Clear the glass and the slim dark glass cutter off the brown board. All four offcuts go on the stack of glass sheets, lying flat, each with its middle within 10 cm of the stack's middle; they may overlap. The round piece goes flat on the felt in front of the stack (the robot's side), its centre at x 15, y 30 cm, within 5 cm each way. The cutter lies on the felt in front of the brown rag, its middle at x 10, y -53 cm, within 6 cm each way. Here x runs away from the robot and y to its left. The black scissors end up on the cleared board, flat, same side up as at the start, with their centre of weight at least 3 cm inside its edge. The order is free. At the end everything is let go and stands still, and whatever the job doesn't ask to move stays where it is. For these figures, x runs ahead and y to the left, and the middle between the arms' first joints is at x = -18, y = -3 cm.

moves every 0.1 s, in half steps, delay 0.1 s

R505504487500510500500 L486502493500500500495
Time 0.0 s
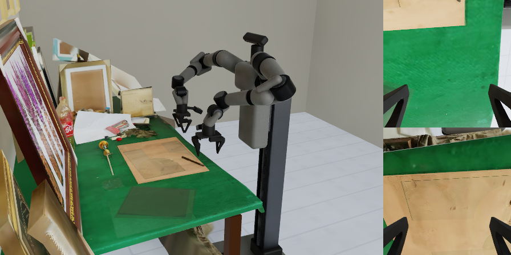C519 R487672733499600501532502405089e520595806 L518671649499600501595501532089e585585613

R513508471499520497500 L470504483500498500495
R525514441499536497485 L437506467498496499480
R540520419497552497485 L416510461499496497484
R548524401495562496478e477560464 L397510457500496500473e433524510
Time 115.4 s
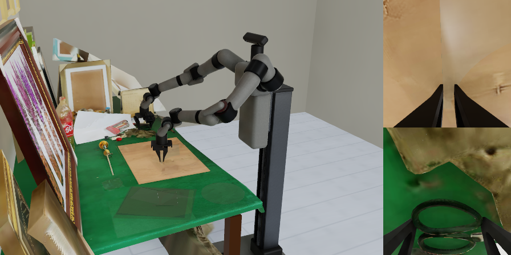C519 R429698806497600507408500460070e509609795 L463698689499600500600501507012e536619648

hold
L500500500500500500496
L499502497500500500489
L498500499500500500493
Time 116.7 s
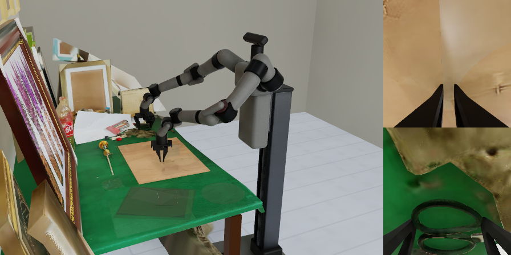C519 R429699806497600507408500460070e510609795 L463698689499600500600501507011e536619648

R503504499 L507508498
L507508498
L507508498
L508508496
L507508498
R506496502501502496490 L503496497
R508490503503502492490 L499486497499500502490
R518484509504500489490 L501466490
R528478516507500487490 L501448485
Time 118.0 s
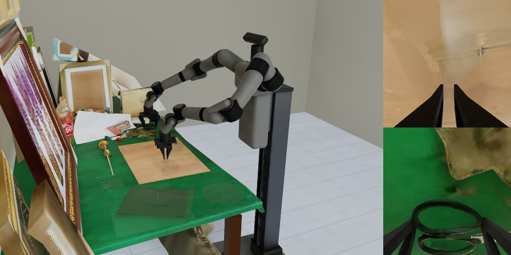C519 R439696808506599509409509460070e514602801 L469690676500600501598500521011e542615637

R564472546507502492490 L526484363499460508490
R559466538506500496490 L532490365498460506490
R532452522499500510490 L530490362497458508490
R509442512492500523490 L528488363497458508490
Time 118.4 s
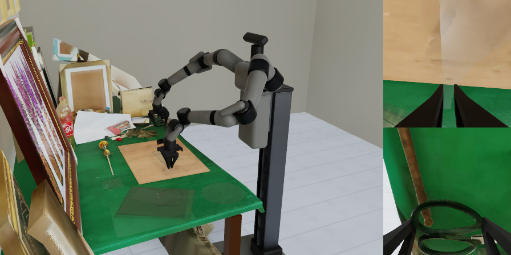C519 R455694815511599511409515461070e522591807 L476689644497600499585503552011e555613624

R498438459494500523490 L531488367498460506490
R506444413498500516490 L531488367498460506490
R509462369497498509490 L530488364497460508490
R504474359497498508490 L530490364497460508490
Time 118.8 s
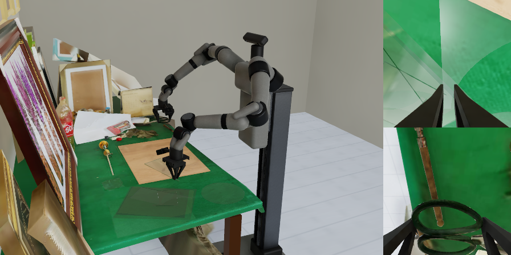C519 R459687801501600508408504461070e527581809 L483688617495600498567505574011e566613618

R506480366 L533492361498460506490
R509484361 L535492362499460504490
R511486357 L527502376498462506490
R508486358499496504490 L520512392495464507490
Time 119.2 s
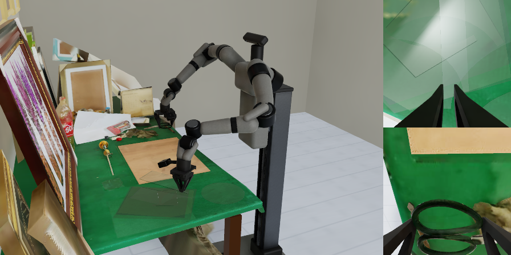C519 R463686778500600508407503463070e526582808 L491688593494600496545506589011e571613615

R508486358498496506490 L510526438499480504490
R512486355498496506490 L497532478
R507512379499496504490 L483522500
R503540403 L481510500496502505490
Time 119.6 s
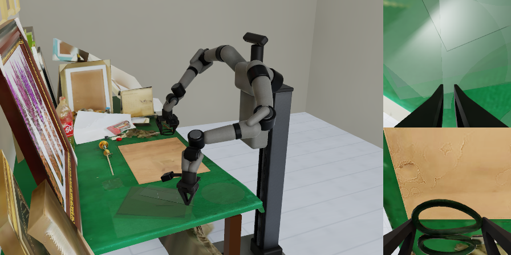C519 R467687751498600507407501462070e519590803 L495695582495600496533505594011e571616615

R496546452e476560477 L484494492496500505519
R500544483e491546490 L487492493496502505519
R491526501 L489492494497502503517
R483508500 L487490495
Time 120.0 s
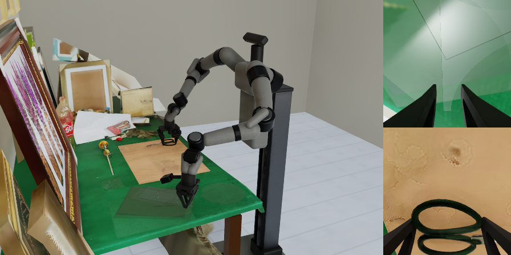C519 R470697741500600506408502461070e514601799 L495696582494600496534506594028e570618616

R479496499500500506517 L484486496
R484494498501500504517 L487486495
R484492498501500504514 L488488498
R500500500500500500500 L500500500500500500500
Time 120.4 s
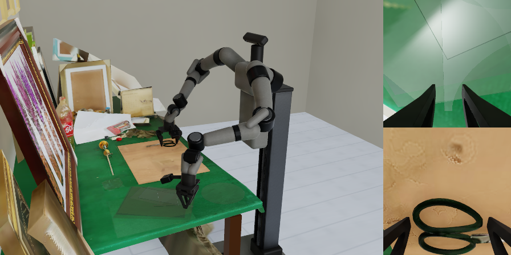C519 R469698742499600507408502461084e514602799 L494696582494600495534507594029e570618616

R500500500 L500500500
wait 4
R496486499 L500488500
R496474499 L500476500
R503448503 L508452503
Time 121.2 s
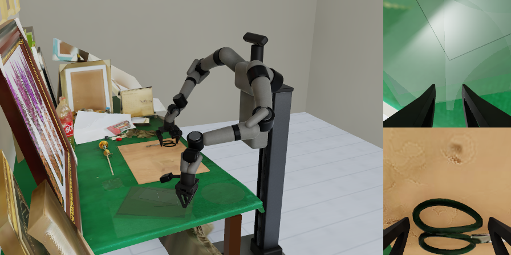C519 R470697741499600506408502461085e515601799 L493695581493600495534507594029e571616616

R508426507 L515432505
R514410515 L531422509
R523410519 L541420510
R525430520 L542440509
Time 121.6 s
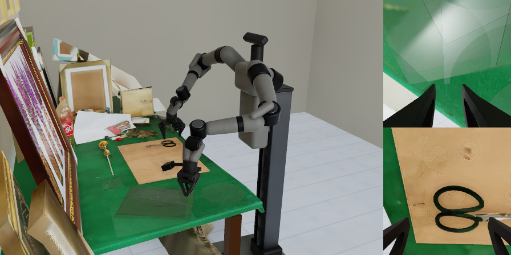C519 R474685742500600506408502461085e517593802 L496682583493600495535507594029e575609613

R515448516 L534460506
R505470510 L520480503
R499484504 L509496503
R493490502 L505504504
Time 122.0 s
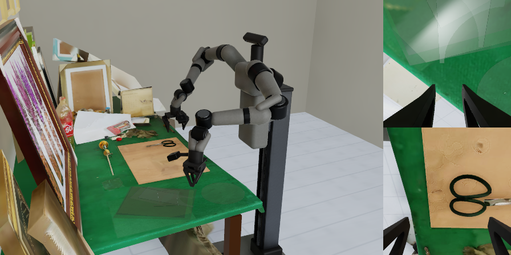C519 R478678744499600506408502461085e521586805 L501674584493600494535508593029e581603610

R493490502 L505504504
R494490500 L503502503
R494490500 L503502503
R494492500 L503502503
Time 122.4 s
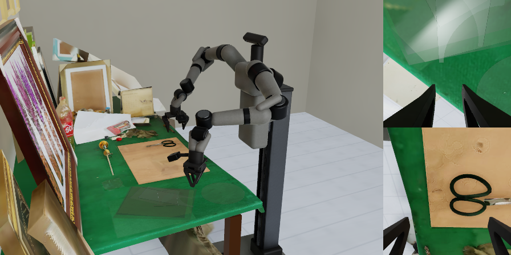C519 R478678744500600506408502461085e521586805 L501674584493600495535507594029e581603610

R496496501
hold
hold
hold
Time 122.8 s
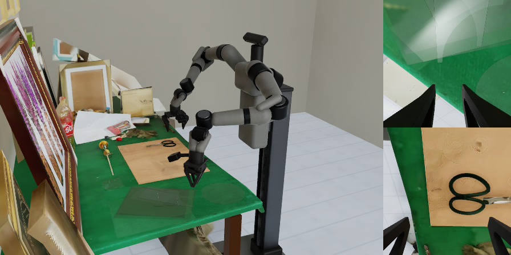C519 R478677744499600506408502461085e521586805 L502674584493600495535507594029e581603610

hold
hold
hold
hold
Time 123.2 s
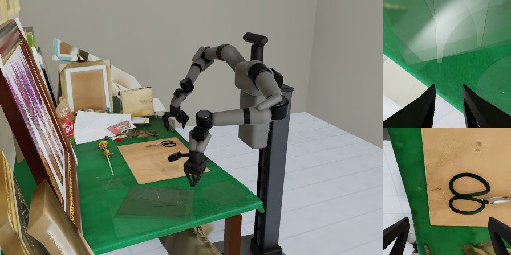C519 R478677744499600507408502461085e521585805 L502674584493600495535507594029e581603610

hold
hold
hold
hold
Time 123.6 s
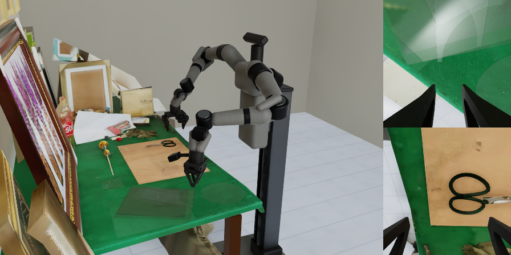C519 R478677744499600507408502461085e521585805 L502674584493600495535507594029e581603610

hold
hold
